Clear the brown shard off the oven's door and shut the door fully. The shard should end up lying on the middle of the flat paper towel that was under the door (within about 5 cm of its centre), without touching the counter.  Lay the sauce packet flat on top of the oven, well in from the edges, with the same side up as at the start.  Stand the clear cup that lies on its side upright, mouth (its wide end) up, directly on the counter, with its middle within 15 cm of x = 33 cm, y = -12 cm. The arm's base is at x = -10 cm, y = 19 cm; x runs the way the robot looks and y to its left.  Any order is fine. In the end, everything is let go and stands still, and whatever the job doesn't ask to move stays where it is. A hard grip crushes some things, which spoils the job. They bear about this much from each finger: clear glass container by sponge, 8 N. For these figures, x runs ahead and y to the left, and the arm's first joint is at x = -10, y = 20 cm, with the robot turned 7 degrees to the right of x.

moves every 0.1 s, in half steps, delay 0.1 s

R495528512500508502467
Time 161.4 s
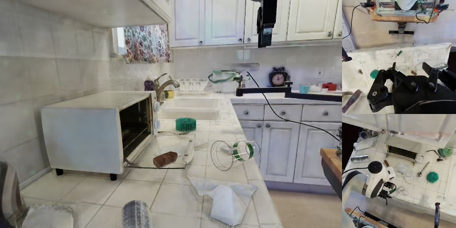C514 R560495386502600503470504405088e671412345

R490556521502518504467
R487576531502524504470
R486592539503530506479
R486596543503532506489
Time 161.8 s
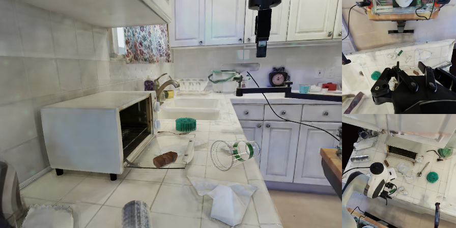C514 R559503389502600503462504408058e668411346

R486592541503532506500
R486592541503532506500
R486592541505532507500
R486590541505530507500
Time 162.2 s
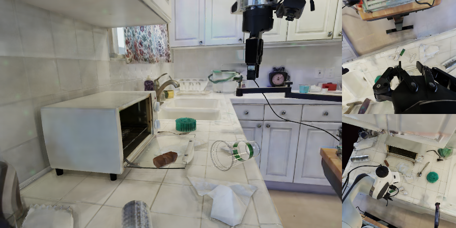C514 R557515394500600504450503414055e662410347

R486590541505530507500
R486592543505530507500
R486590543506530505500
R488592543508530505500
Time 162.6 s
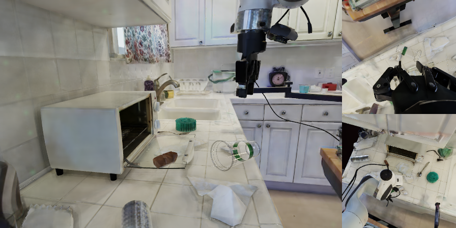C514 R555529399497600505436502423055e652408351

R486594543508530505500
R486590541506530505500
R486592541506530505500
R486592541505530507500
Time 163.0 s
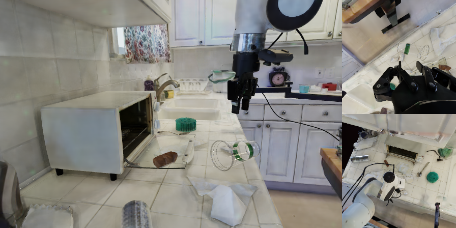C514 R553541404496600507426502432055e642408356

R484586539505528507500
R489566529504520504500
R490556525504518504500
R486544523504516504500
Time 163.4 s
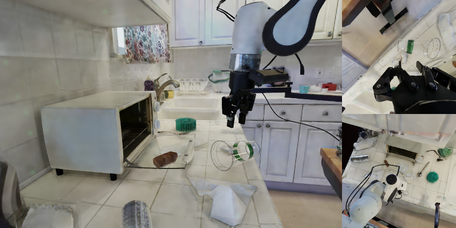C514 R552554409495599510418501443055e630410363

R484538525504516504500
R486532523504514502500
R486528523502512502500
R488524521502510502500
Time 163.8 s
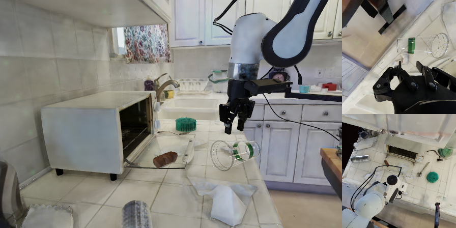C514 R551559410495599511414501449055e625412367

R488522521502508504500
R490520521504508504500
R492520519504508502500
R492518519504506502500
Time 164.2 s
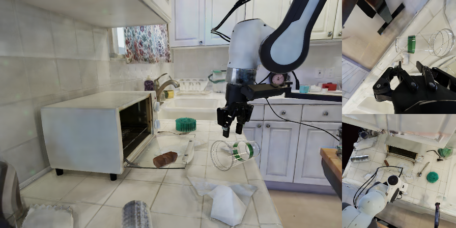C514 R550562412494599511413500451055e623413369

R493512515
R493506513
R493502509
R493500509
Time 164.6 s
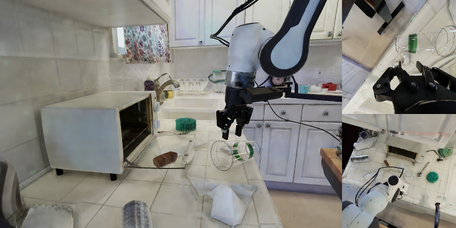C514 R550564413494599512412501453055e621414370

R493500509
R493500507
R495500508
R498500504
